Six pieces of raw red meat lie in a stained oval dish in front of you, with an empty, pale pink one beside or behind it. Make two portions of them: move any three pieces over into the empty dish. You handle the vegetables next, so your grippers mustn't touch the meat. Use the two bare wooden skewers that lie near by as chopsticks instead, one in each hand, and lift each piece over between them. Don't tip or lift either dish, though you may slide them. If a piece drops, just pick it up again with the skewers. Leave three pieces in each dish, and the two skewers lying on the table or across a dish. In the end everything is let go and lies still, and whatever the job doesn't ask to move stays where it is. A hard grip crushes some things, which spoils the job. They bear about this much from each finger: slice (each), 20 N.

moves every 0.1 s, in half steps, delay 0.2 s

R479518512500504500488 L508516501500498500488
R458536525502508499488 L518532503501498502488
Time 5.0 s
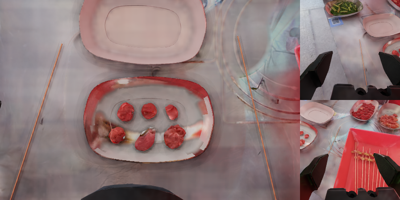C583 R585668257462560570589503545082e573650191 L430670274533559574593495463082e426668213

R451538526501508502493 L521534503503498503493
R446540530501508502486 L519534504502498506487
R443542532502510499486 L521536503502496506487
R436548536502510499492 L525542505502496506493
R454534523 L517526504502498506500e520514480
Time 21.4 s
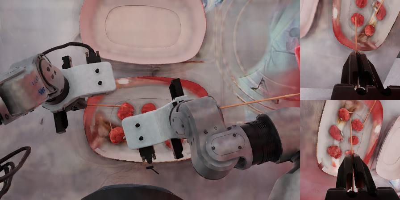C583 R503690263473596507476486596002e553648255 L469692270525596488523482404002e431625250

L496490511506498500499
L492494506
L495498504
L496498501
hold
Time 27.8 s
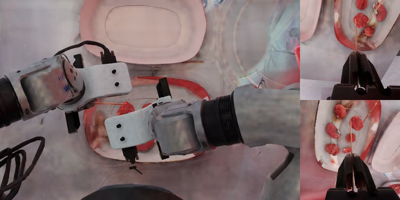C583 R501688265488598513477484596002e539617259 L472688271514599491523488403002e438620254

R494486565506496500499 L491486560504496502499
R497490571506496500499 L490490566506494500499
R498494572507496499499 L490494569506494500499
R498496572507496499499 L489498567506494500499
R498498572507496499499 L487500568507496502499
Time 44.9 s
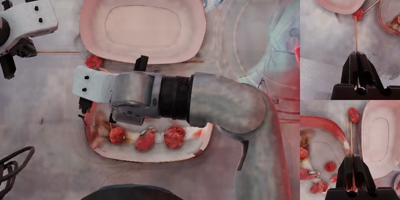C583 R487698282490594533526470592002e527636262 L448686292525597494534486407002e433626251

R512456495 L497504497
R507458496500486497499 L499506496498500504499
R496472501496474495499 L502506496
R490480513495464494499 L503506497497500505499
R491484521496462493499 L506504500497500505499
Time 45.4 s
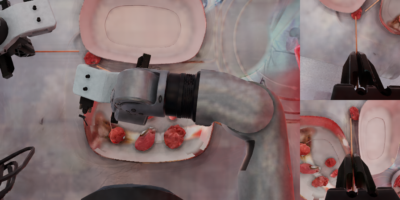C583 R488693281489594532523472593002e528633262 L447687292524597494535486407002e433626252

R492486525496462493499 L505504503498498507499
R491486523495460491499 L505502503498498507499
R489486525495460491499 L504500505498496507499
R489488527496462493499 L504500505498496507499
R494490521498474494499 L501498504
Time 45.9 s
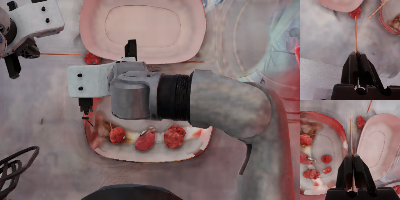C583 R485691283485597520495479598002e526627262 L449688292520598491535484408002e435627253

R493490519500478494499 L501498504
R494490518500480494499 L501498504501498504499
R491488521502478496499 L504498505
R494488521502482496499 L503498503
R493488519502482496499 L503498503500498503499
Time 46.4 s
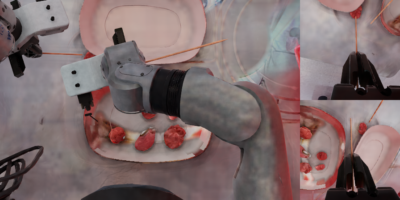C583 R483690285485598512476484596002e524624261 L450688292517598490537484408002e436627255

R494488521502482496499 L504498505
R496488519502486496499 L503498503
R499488517505492496499 L500498503
R502488514506496498499
R503490513506498498499
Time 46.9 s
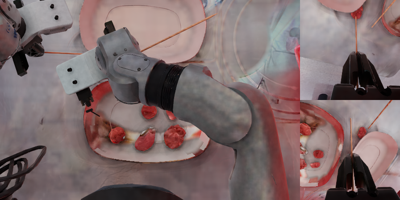C583 R481690286485599507464488593002e522625261 L450689293515598490538485409002e437627255

R503490513
R503490513
R501492510
R501496504
hold
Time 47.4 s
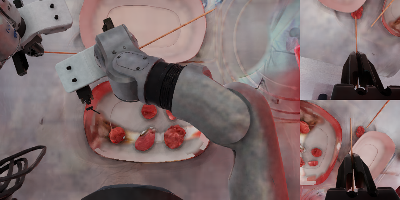C583 R481689288485599508463487592002e521624260 L450688293515598490538485409002e437627255

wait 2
R506504516501502492499 L480512514501508492499
R510508531501502483499 L462524529503516485499
R508516538503504482499 L473542533503520482499
R510526533503504485499 L499548533506522482499
R511532519499504490499 L527536522505514488499
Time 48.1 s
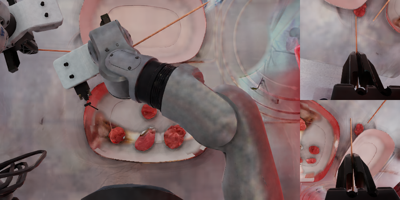C583 R481689289490599509462488592002e519625260 L447691294519598489535483408002e437629256

R512530511500504494499 L537520516506504495499
R510520505 L532508507
R508516501 L524506501
R507512505 L513502497
R506512508 L509500492
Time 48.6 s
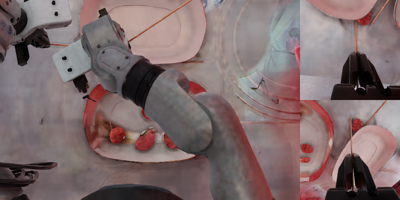C583 R481693293497599511461489592002e513631258 L451698299525596490525484405002e441637259

R506510508 L507500489
R506510508 L504500492
R504510499494502500499 L501500489497502500499
R502512493493500501499 L497500487494500500499
R500512484488498502499 L489500478490500501499
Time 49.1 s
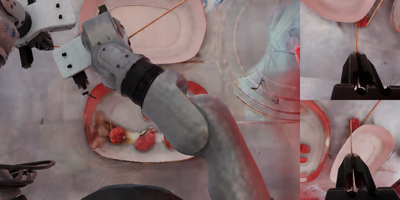C583 R481693295497599511461489592002e512632258 L453698297526596490525484405002e440636258

R495514475487496503499 L487500472487498500499
R492514472484498503499 L484500466487498500499
R490516469483498504499 L486502465484500500499
R487514469483498504499 L486502465484500500499
R488514471483498504499 L487502466484500500499
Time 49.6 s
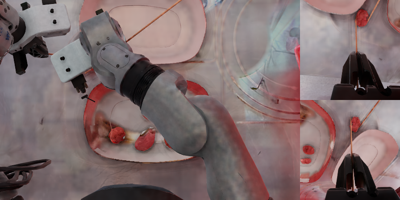C583 R480694292496600505459494591002e512633258 L450698293525596485526478406002e438635257

R490514472485496504499 L487502469487500500499
R493512477485498504499 L488502473490500501499
R498510479490500503499 L491502486493500501499
R500510479493502501499 L494502500
R503500482 L497492505
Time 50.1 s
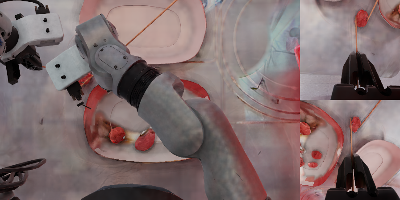C583 R477695287493600496456501590002e511634257 L448698287526594477527471408002e436634256

R500486487 L495482504
R496464493 L489466499
R496452493 L482454500
R495468491 L485468497
R498488491 L492488494
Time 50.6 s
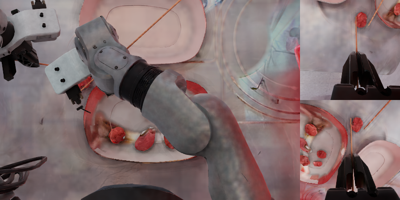C583 R478691285494600495456502590002e512630258 L447693289526594477527470409002e437633256

R498500494 L496500493
R499500496 L496502495
L497502497
hold
hold
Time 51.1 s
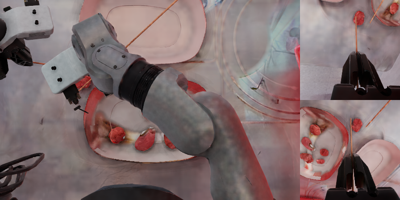C583 R478688284494600494456503590002e513628258 L445691288526594476527469409002e436631255

hold
hold
R502502499501504504499 L500506503503510495499
R506502498502510506499 L501510507508518491499
R506502495501512507499 L503512513511522488499
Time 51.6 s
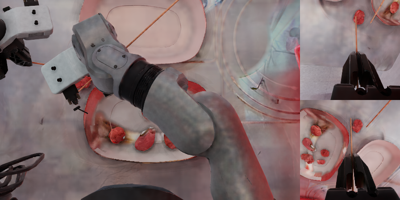C583 R477688284493600493457503590002e513628258 L445691288526594476527469409002e436631255

R505502493501512507499 L503510516511524488499
R502510496501506504499 L502516512508516491499
R499520496 L502518506505508496499
R499530498 L504524502
R502538499 L504528502
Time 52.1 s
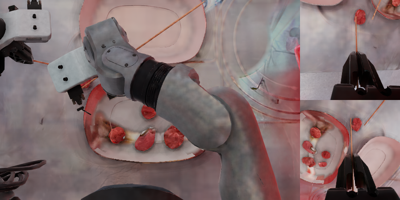C583 R479689284489599495463500593002e517626259 L445694290529593477512473405002e436635256

R504534502 L503526503
R503530503 L502520506
R504520502 L504510505
R503514500 L504504505
R507508505 L506500498
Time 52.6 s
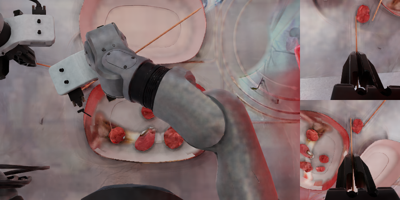C583 R478694283488599495463500593002e516629259 L445699290528593477511473404002e437638256

R506508508 L505500493
R505510509 L507500489
R505510509 L504498489
R505510506 L504498492
R507508505 L502498496e500486500
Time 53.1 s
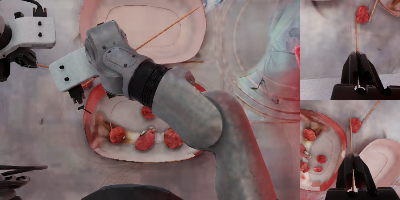C583 R478694285488599496464499593002e516630259 L445700289528593477511473404002e436638256

R507504502 L503494497e504484502
R506498500 L503490497
R504484499 L505478496
R504468499 L502464499
R503474500 L502472499
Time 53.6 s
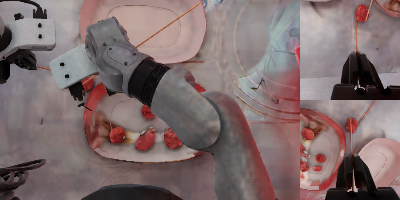C583 R478694286488599495464500593002e515631259 L445698288528593478511474404002e436635255

R499488496 L502488496
R499500496
hold
hold
hold
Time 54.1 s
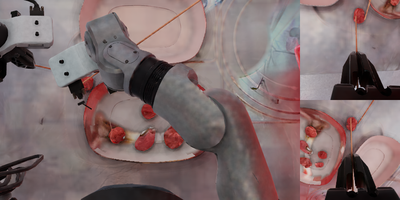C583 R479690286489599495464500593002e516628259 L446694288528593477511473404002e435632255

hold
hold
hold
R500496494505488493499 L511500504493492511499
R502496487510478487499 L521498506487484524499
R499510490513470481499 L524506503485480531499
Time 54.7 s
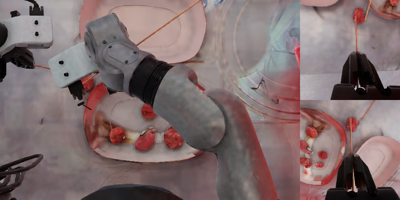C583 R479690286489599495463500593002e515628259 L446694288528593477512473404002e436632255

R498530494513470478499 L517512499485480531499
R498530501508482485499 L506518498491486521499
R505524509505494493499 L501518502496492511499
R508518506 L497512503
R507514502 L498508501
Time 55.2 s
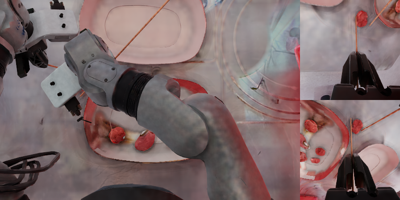C583 R477692284499600501447498585002e511628257 L450696288514595471526468409002e443631260

R508510504 L500502497
R508512506 L502504493
R506512508 L502502490
R506512508 L501500492
R508510506 L500500494
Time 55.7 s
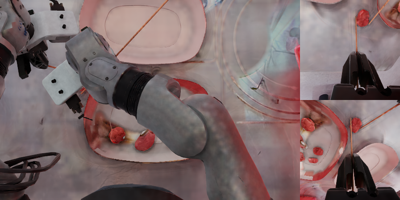C583 R477693284499600502447498584002e511629257 L450697288513595471528468409002e443632260

R508510506 L502500496
R510504505 L500496497
R510498502 L500490497
R508484501 L500476497
R506468500 L500464497
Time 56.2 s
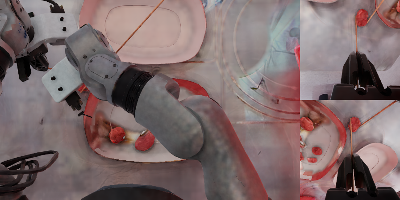C583 R477693285499600501446498584002e511630257 L450696287513595471528469409002e442630259

R503474500 L500474497
R502490499 L499490496
hold
hold
hold
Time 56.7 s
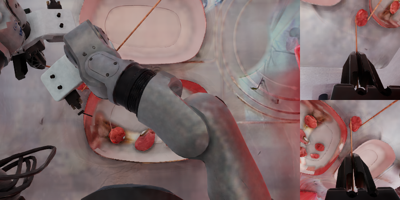C583 R478689285500600501446499584002e511627257 L450691287514595471528469409002e441628258

R503502503
hold
hold
hold
hold
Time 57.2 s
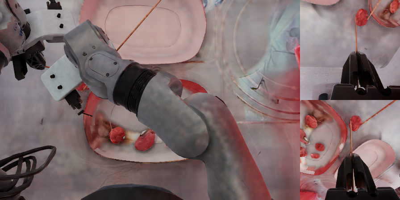C583 R478689286500600501446499584002e512627257 L450691287513595471528468409002e442627258

hold
R503496500 L501496502
R503492503 L501490502
R507486505503500500499 L507484505503500500499
R509478511506500500499 L511480509
R513476515508498501499 L519480516508498501499
R517478520511498501499 L522480520510498502499
R522482526514496501499 L529482528514498501499
R526486528514496501499 L533486530514498501499
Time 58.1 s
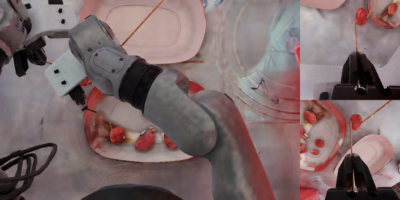C583 R480685288499600503447497585002e514624258 L452687289512596474529471409002e443625258

R527490529515494503499 L536490533516498500499
R526492531517494501499 L534492534516496500499
R527494532518494503499 L534494534516496500499
R524494532518494503499 L534494534516496500499
R526498533517494501499 L534498534516498500499
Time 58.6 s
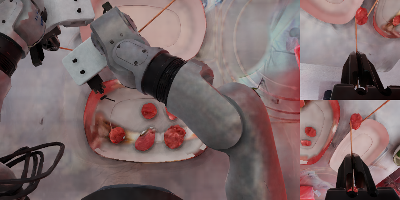C583 R487684294498599513447487584002e520621259 L458685295510598484530482406002e447624260

R523506530515494503499 L534502534516496500499
R524516529515496503499 L533512533514496501499
R525524526513496502499 L532520528513496500499
R521532522511496501499 L526528525511496501499
R517536520510496502499 L522532523510498499499
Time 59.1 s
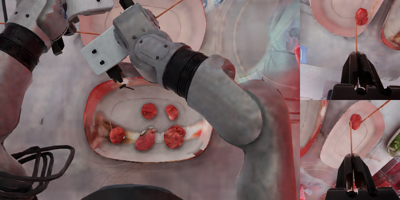C583 R492684301495597524446477581002e525620260 L464685301508600494531492405002e452625262

R512538514507496502499 L516534516507498499499
R506534508 L509532511506498498499
R503522503 L506520508
R499512498 L505512506
R498504491 L503502510
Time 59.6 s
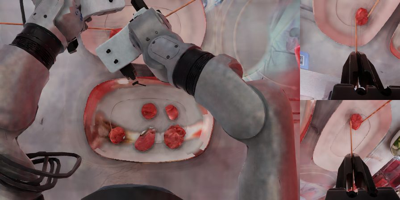C583 R496692304494595530445472579002e528625262 L468693305507600500533498406002e456630264

R500504487 L502498514
R498496486 L500488513
R497484490 L495482512
R495466491 L496468508
R494454492 L498456510
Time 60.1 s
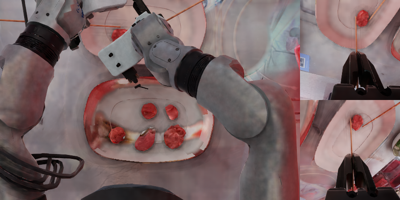C583 R497693303494595530445472578002e529624262 L468693306508600500533497406002e457631264

R501452467492502499499 L505464478498496494499
R509454445485506497499 L510478447493490488499
R506472448486504499499 L517492446493492488499
R508488441483504499499 L528502440491496486499
R514494433483506499499 L527506433491492484499
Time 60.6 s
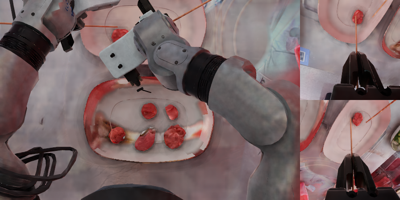C583 R499684300496596528447474580002e531617260 L467686304511599499536495407002e453626262

R515492437485506497499 L521502438491492484499
R514498433485504497499 L530504433491494484499e468486480
R516500429483506499499 L532504429491494484499e466490479
R514500436483504499499 L527506433490492485499
R514502439485504497499 L525510437490494485499
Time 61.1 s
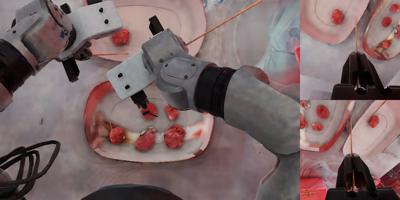C583 R504682289500598518451485586002e535612258 L471686291521598494540486409002e445623258

R512502446487504498499 L525510442493494485499
R510502447489504499499 L522510445491494486499
R508502457490502501499 L521508454494496490499
R503500469493500501499 L517506470496498493499
R501502476494498500499 L513508476496498493499
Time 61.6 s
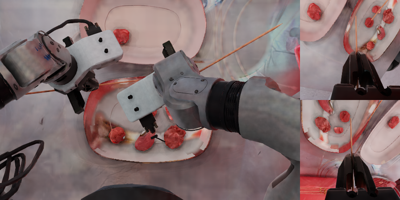C583 R509683276503600506457496590002e538610256 L475688277532594490544476414002e437623254

R499506480494498500499 L513510481496498493499
R499506480 L511510483496498493499
R500508482496500501499 L511508485499498493499
R500508482 L511506488500498494499
R499508483 L511506488498498494499
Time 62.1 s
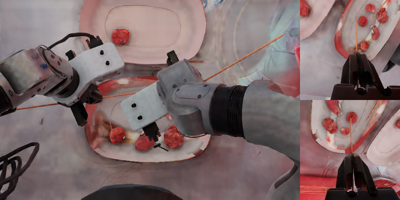C583 R511684272504600503458499591002e539609256 L477690272535593488545472415002e435624253

R499510480493498501499 L511506488498498494499
R500510479493500501499 L508508488498498494499e489518496
R499508483493500501499 L508506491e490518498
R498506486 L506500495
R497506490 L504496502
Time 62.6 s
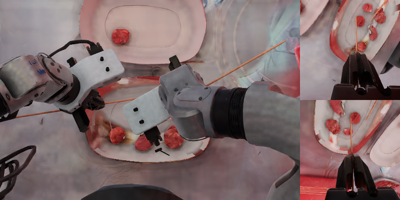C583 R512685270505600502460500591002e540610256 L478692269538592487545469416002e433626252

R495504491
R495504491
R495504491
R496504493
R498502494
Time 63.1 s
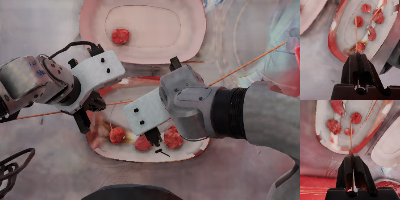C583 R512685270505600501460501592002e540610256 L478692269539591487545469416002e433627252

R499500496
hold
hold
hold
hold
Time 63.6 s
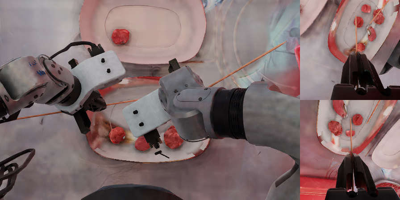C583 R511686269504600500459502591002e540611257 L478692269539591488545470416002e433627252

R500510503501494502499 L501508502501506504499
R499518508503488503499 L503514503502512509499
R499532508504488502499 L501528502502510509499
R502540509503494500499 L498538501
R504534507 L498534504
R503524510 L501524507
R502512509 L501512507
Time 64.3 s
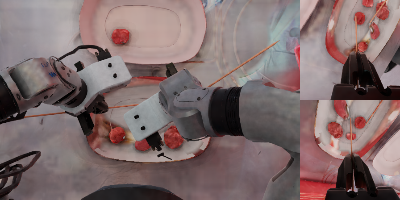C583 R511691268503600499454502589002e540613258 L478696268534593485542471414002e435629254

R502506506 L501506504
R502500509 L503502500
R502500512 L503502495
R500500513 L504502492
R500502513 L507500489
